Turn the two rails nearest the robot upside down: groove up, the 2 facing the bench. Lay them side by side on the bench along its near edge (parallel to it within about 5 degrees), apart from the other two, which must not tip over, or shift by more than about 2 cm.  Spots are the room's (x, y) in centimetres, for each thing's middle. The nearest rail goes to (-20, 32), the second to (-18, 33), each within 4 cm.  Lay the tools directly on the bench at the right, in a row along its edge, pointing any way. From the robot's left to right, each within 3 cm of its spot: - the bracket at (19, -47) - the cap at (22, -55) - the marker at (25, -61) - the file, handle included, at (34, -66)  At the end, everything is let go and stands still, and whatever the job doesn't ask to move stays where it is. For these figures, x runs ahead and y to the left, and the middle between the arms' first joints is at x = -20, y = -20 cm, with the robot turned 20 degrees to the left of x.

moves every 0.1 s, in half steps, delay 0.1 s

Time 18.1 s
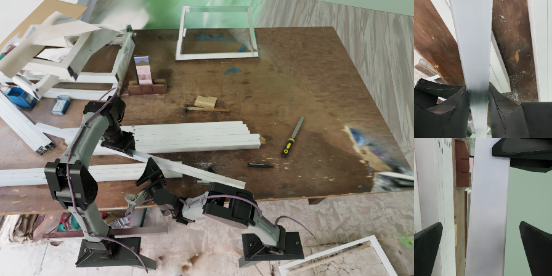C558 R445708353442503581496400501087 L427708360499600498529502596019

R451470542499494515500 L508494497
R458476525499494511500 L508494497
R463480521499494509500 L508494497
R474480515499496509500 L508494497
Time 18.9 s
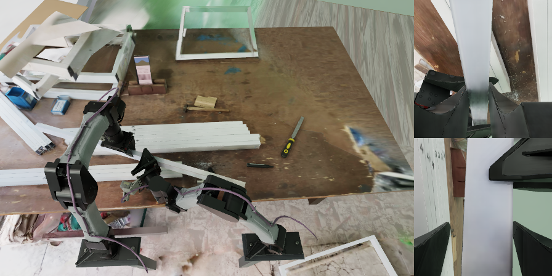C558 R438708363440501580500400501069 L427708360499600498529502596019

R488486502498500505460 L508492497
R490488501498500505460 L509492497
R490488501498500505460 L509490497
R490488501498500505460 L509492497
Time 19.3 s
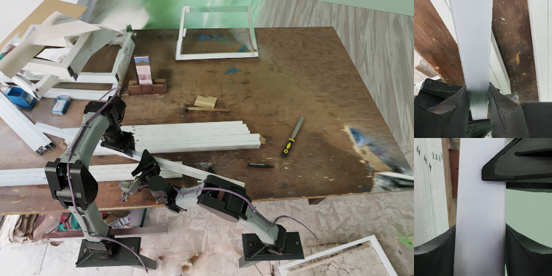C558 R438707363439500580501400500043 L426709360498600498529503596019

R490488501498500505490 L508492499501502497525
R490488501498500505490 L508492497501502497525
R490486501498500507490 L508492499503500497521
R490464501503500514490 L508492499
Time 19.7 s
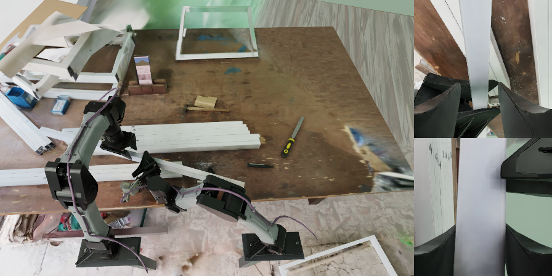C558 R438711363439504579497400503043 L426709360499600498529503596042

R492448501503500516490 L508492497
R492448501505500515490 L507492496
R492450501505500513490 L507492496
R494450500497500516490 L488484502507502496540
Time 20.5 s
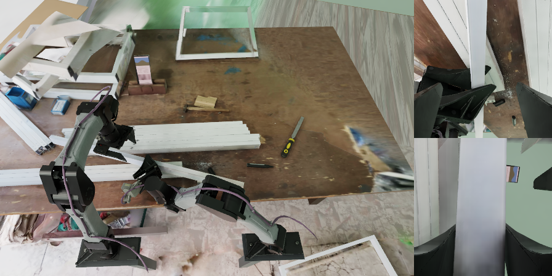C558 R438719363441518579493402517043 L423706362502600506527493596085

R494394494446504546490 L463456483538508487500
R494400496442504547490 L467466477536508488500
R492404496441504550490 L473474476536510488500
R490402497440506548490 L480488473537510485500
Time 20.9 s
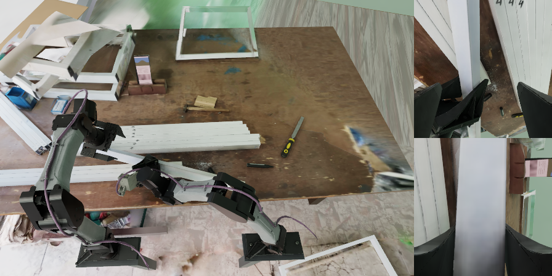C558 R439718362442539572501412548043 L416698362508595531525468591086

R489402498440506548490 L487498473537510485500
R487402498440504548490 L497508472535510486500
R489402498440504548490 L504512473535510486500
R485400494440504548490 L512516473535510486500
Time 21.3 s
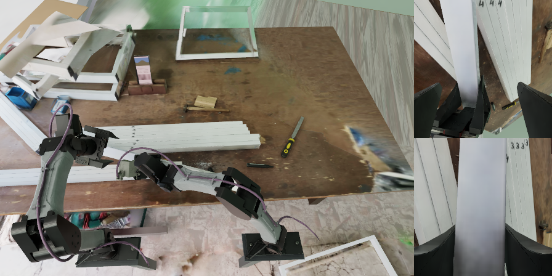C558 R440718362441557557512436576043 L413696359514584553523445581086

R483398493440504548490 L516518471535508486500
R480398492442506547490 L522520471535508486500
R475402489442504547490 L526522472535506484500
R472410486440502546490 L531524473534506482500
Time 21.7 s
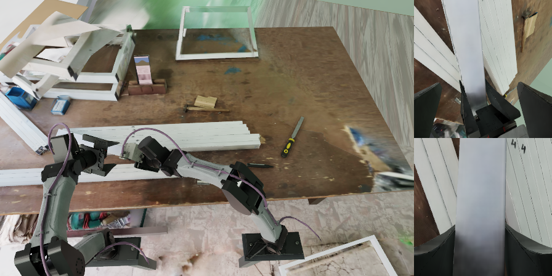C558 R441716362437566540524467591043 L415698356520568571522427564086

R472424480436500543490 L535524471532504483500
R472440480435498539490 L539526472531502481500
R475454477434498535490 L541526471531502481500
R477462476439496531490 L540528474525502481500
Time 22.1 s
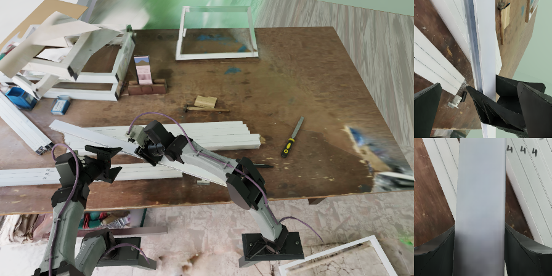C558 R440711362427565522531502595043 L419700353524547585518412544086

R479456475443496532490 L541530478519504483500
R480450479463494527490 L527522487510502486500
R481446481480494522490 L514518491501502491500
R482444485493492517490 L505512496
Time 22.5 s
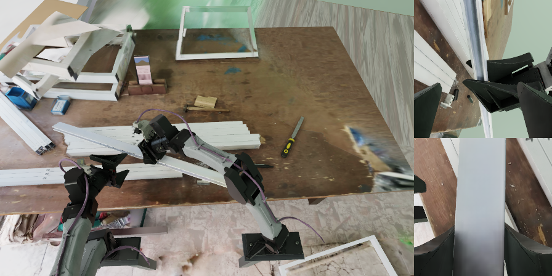C558 R439713360423563507533531589043 L424703350528534590511406532086

R482446489501492515490 L504510499
R485452493503492514490 L504510499
R487458494504494511490 L504510499
R487460494504494511490 L504512499
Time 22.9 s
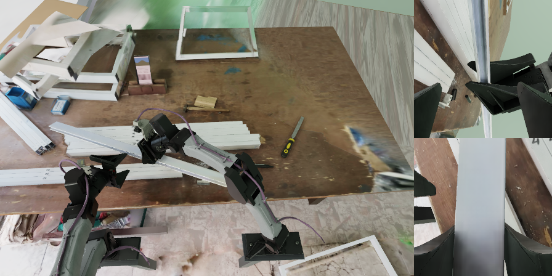C558 R439711359421561505532534589043 L424703350528533590510406532086

R487460494504494511490 L504512499
R487460494504494511490 L504512499
R487460494504494511490 L503512497
R488460496504494511490 L503512497
R488460496504494511490 L504510499
R488462496503494509490 L504510499
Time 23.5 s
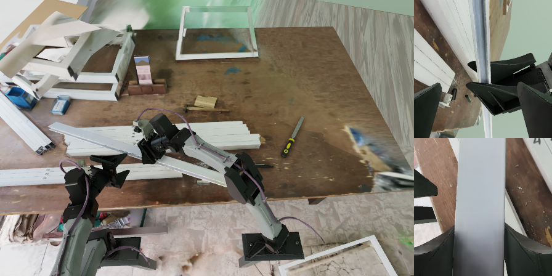C558 R438711359421561504531534589043 L425703350528533590510406531086

R489462498505496509490 L504508499
R490462497505496509490 L504508499
R492468496504496507490 L502508499
R492468496503496508490 L502508499
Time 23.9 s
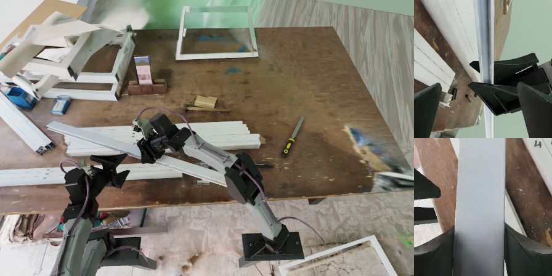C558 R438710359420560504531534589043 L425703349528533590510406531086

R492468496503496508490 L504508499
R492468496504496507490 L502506499
R492468496504496507490 L502508499
R492470496504496507490 L502508499
R492468496503496508490 L501506497
R492470496503496508490 L501508497
R492468496504496507490 L502508499
R492470496504496507490 L502510499
R495480498502498506490 L505508513497502497488
R497492499501500502490 L509506527496504493488
R499492496 L512512542492506490492
R497492499 L516506552492506490500
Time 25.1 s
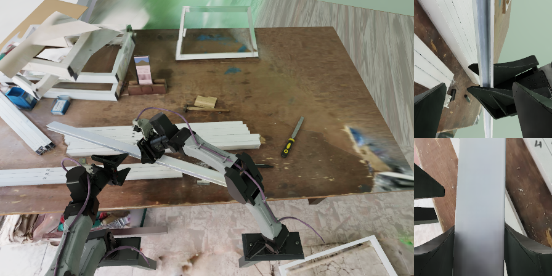C558 R438710359420560504531535589043 L425704352530533590509406532075

R499492498 L516496552497506492500
R497492499 L514486546
R499492498 L509482539
R499492498 L508486535
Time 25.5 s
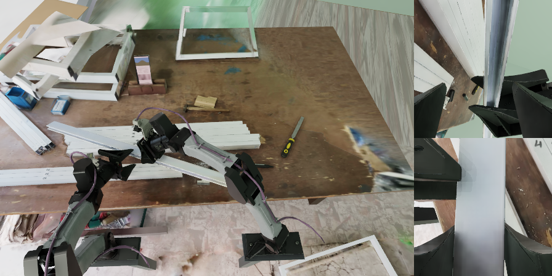C558 R438710359420560504531535589043 L428708358534536587506407537075

R497492499 L501486527
R499492498 L497484522505496502500
R499492498 L494480519505496502500
R499492498 L493480517505496502500
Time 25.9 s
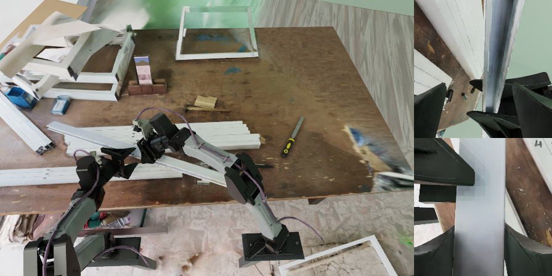C558 R438710359420560504531535589043 L430709360536536586505407537075

R499492498 L493480517505496502500
R499492498 L493482517505496502500
R499492498 L493482517506496504500
R499492498 L493482517506496504500
R499492498 L495482516506496504500
R499492498 L495482516505498502500
R499492498 L494482515505498502500
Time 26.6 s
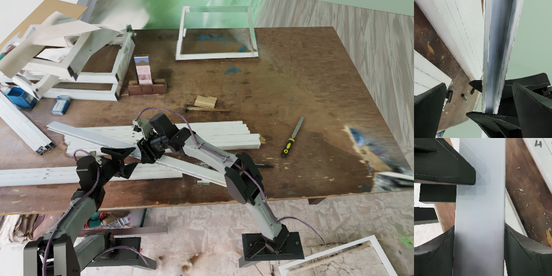C558 R438710359420560504531535589043 L430709360535536586505407537075

R499492498 L493480515505498502500
R499492498 L493480515506496504500
R499492498 L493480515506496504500
R499492496 L493480515506496504500
R499492498 L494480515505498502500
R499492498 L494480515505498502500
R499492498 L493480515505498502500
R499492498 L493480515506496504500
R499492498 L493480515506496504500
R499492496 L493480515506496504500
R499492498 L494480515505498502500
R499492498 L494480515505498502500
R499492498 L494480515505498502500
R499492498 L493480515505496502500
R499492498 L494466521506496504482
R499494498 L496460525505498502482
R499494498 L498466520503498503490
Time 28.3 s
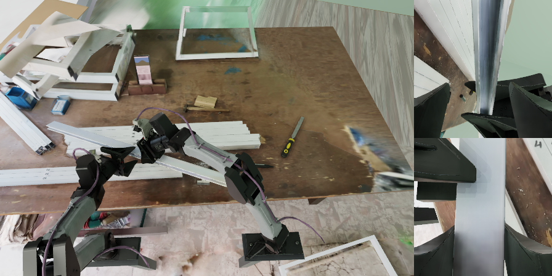C558 R438710359420560504531535589043 L429706361535535587505407536062

R499494498 L498478513
R499494498 L499492509501498502460
R499494498 L496492508503498501460
R502494499 L496492508503498501460
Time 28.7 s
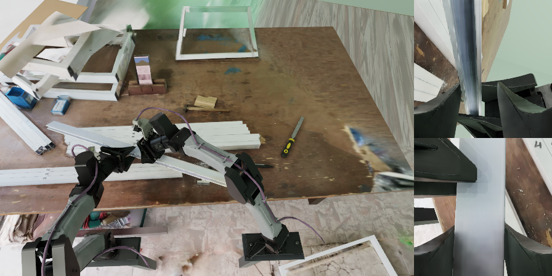C558 R438710359420559505531535589043 L429704363534536587506407536030

R505498496 L499484509504498501480
R505498496 L499484509504498501481
R505498496 L499484509504498501481
R505498496499498498522 L499484509
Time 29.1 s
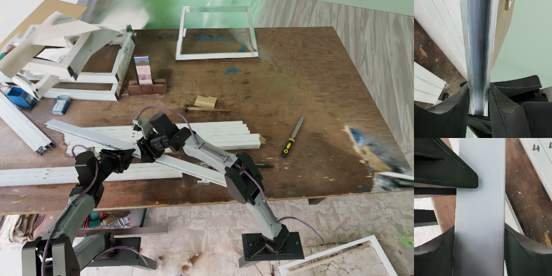C558 R437710360419559505531534589043 L429705363534536587506407537020

R505498496499498498522 L499484509
R503498497499498498520 L500484506
R503498497 L500484506
R503498497 L502482506506502500490
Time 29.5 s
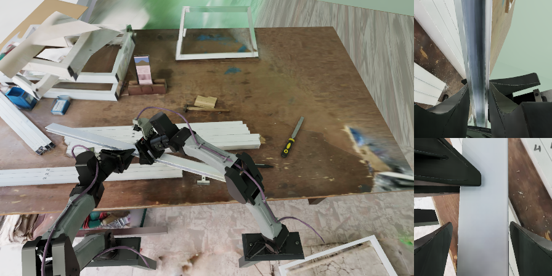C558 R437709359419559504530535589064 L429705363533537587505407537019

R503498497 L502482506506502500490
R504498499 L502482506506502500490
R513488500499500498522 L501484504506502500490
R522478501499500498522 L501482504506502500490
R539454502499500498512 L501482504506502500490
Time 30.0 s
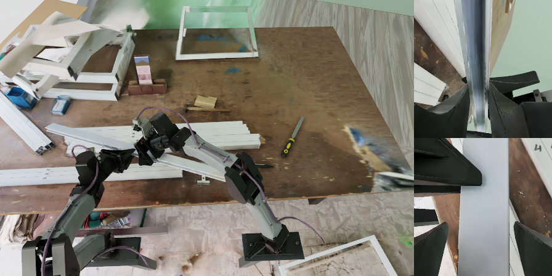C558 R438710359419559504530535589080 L429705363532537587505407537019

R553430507 L502482506506502500490
R562412515 L478484491492500503490
R561406519508500504500 L453486474480496505490
R556414515508498504466 L423480459473494509490
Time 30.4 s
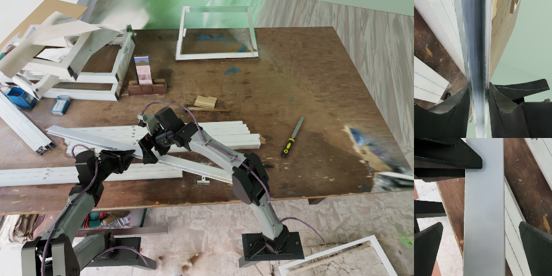C558 R445702359421561503532537587086 L427708361532544584505411545019

R550428510508496504466 L409462455477494512490
R534454507507496502480 L405456452475500515490
R518474504 L407460449475504515490
R511488501 L407470449474506515490
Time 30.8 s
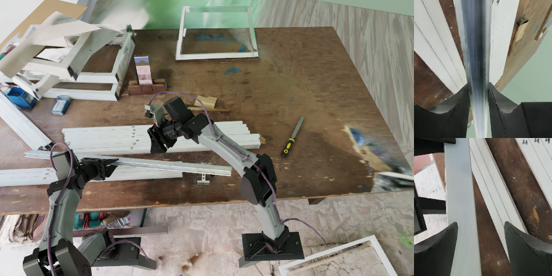C558 R451692361419559504530536588052 L411708351522568571500428569019

R511494501 L407482449469506515490
R509494501 L405488446465506516490
R509494501 L399492446463504517490
R540512499507494496500 L391498442460502520490
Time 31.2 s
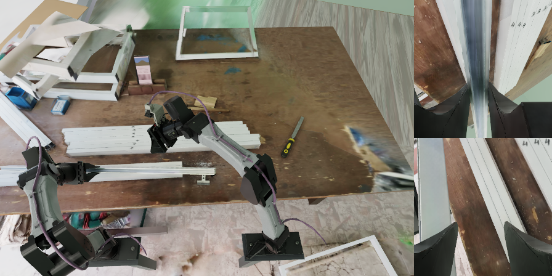C558 R451692361419558504530536589052 L395706341517584552499448585019

R568528496513486494500 L390502438458500519490
R606552494518480490500 L391504434453498518490
R625566493524474490500 L389506430450498515490
R632578491525468487500 L389516428450496515490
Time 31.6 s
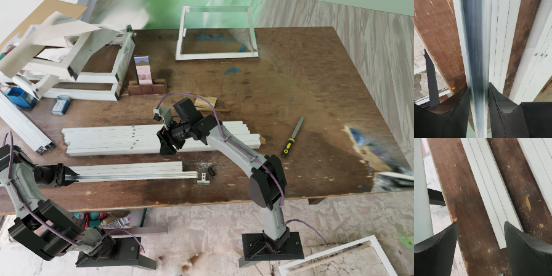C558 R462695360420560503526531592052 L378705332510595529498471596019

R633582488528466488500 L389528424448494514490
R630582485530464488500 L421560436457498510490
R631582483530462490500 L451586449468500507490
R623586483530460490500 L481582464482502502490
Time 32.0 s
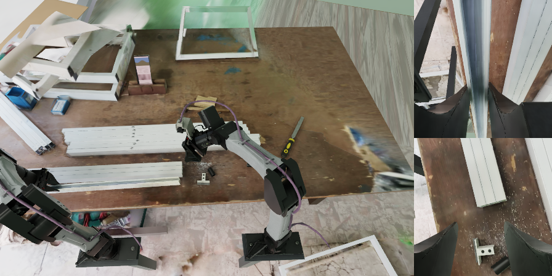C558 R481705360423564501517520596052 L363709325503600508495492600019

R620592480530458490500 L505572465485502494490
R547600476524464490500 L512546468489502491490
R476600474519470494500 L511528475491502492490
R436586473509480495500 L511520477493502492490
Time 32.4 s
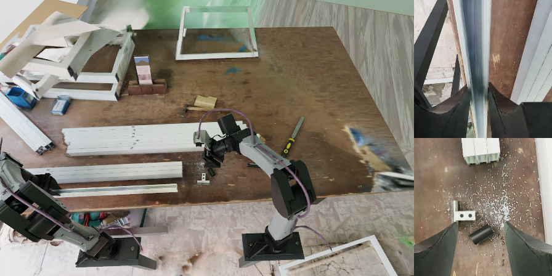C558 R496718360425567500501501600052 L359719323500600504496496600019

R433590464494488487500 L511520477493500492490
R457590468484498484500 L511520477493500492490
R473580476484502484500 L511518477493500492490
R492562484485504486500 L511518477493500492490
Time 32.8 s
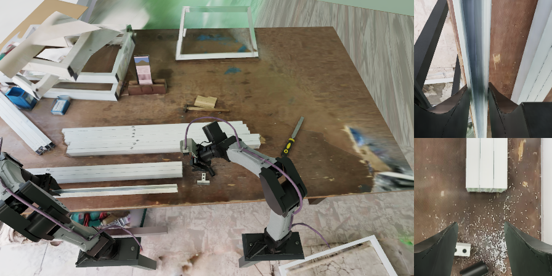C558 R484724358424565498492494599052 L359719323500600504496496600019

R503552484487504486500 L509518478494500494490
R508544487487504487500 L509518478493500492490
R506542487490502489500 L511518477493500492490
R506542487490502489500 L511518477493500492490
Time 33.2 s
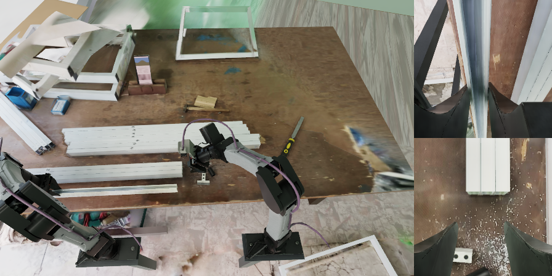C558 R483726358425566498493496600052 L359719323499600504496496600019

R506542487490502489500 L511518477493500492490
R506540487490500489500 L511518477493500492490
R506540485490500489500 L511518477493500492490
R506540487490500491500 L509514482494502494490
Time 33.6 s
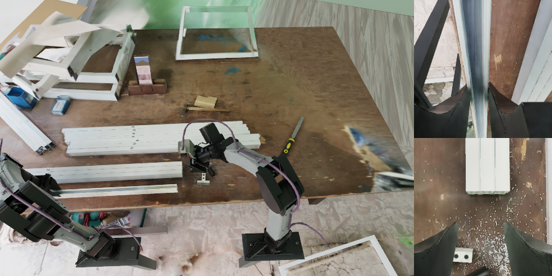C558 R483726358425566498494496600052 L360720322501600503495497600019

R506540485490500491500 L507508489
R506540485490500489500 L504504494
R506542485490500489500 L504502494
R506540485490500489500 L504502494
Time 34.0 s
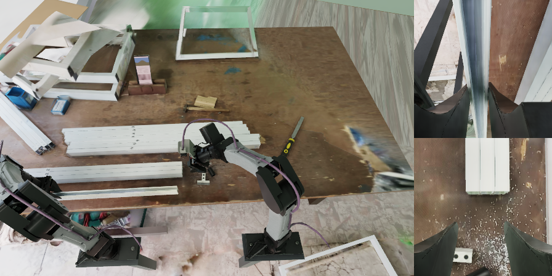C558 R483726358425566498494496600052 L360721321502600501496499600019

R506540485490500489500 L504502494
R506542487490500489500 L504502494
R506540487490500489500 L504502494
R506540487490500489500 L503502497
R506540487490500489500
R506540487490500489500 L503502497
R506540487490500489500 L503502497
R505532490493500492500 L503500497
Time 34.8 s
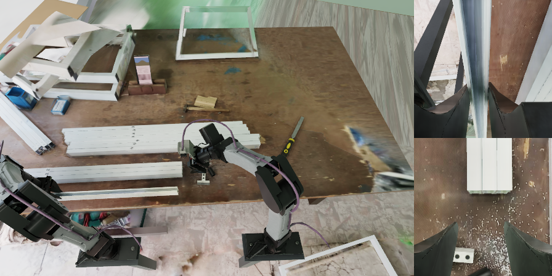C558 R483728357426567497494498600052 L360721321502600501496499600019

R502516495
R503506497
R502506495
R501506496
R502506495 L499506498
R502506495 L499512498
R502506495 L501516497
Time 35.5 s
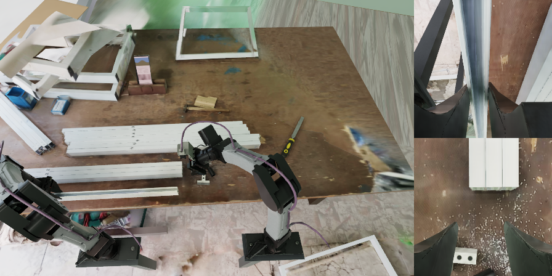C558 R483730357428569496494500600052 L361722321503600501496499600019

R502506495 L500516500
R502506495 L498518501
R503506497 L498518501
R503506497 L498518501
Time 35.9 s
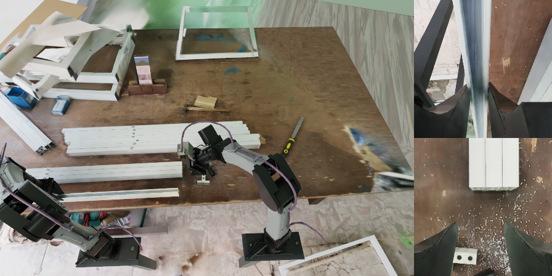C558 R483730357428569496494500600052 L361724320503600500496500600019

R503506497 L498518501
R503506497 L498518501
R502506495 L499518498
R503506497 L500518500
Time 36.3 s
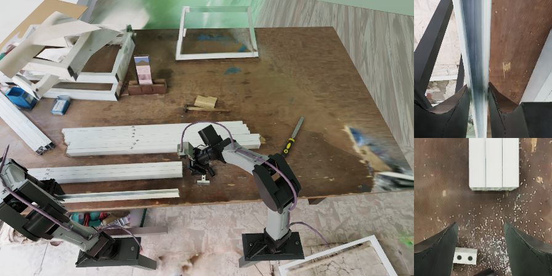C558 R483730357428569496494500600052 L361727320503600500496500600019

R503506497 L500518500
R503506497 L498518501
R503506497 L498518501
R503506497 L498518501
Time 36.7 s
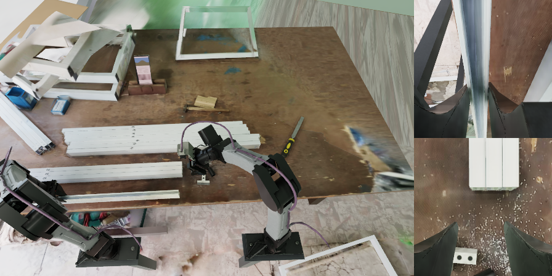C558 R483730357428569496494500600052 L361729320503600500496500600019

R503506497 L500518500
R501504497 L500518500
L500518500
L498518501
